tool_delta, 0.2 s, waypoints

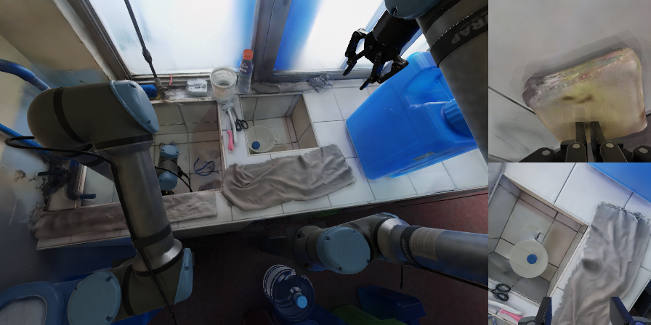R 332 366 407, 0 100 0, 61 0 -79, 55. L -351 1015 209, -29 84 -46, 84 0 -54, 9. Camera 1060, 8 92 38, 100 -8 0

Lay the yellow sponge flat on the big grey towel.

R500500500500500500499 L502500502500500500491
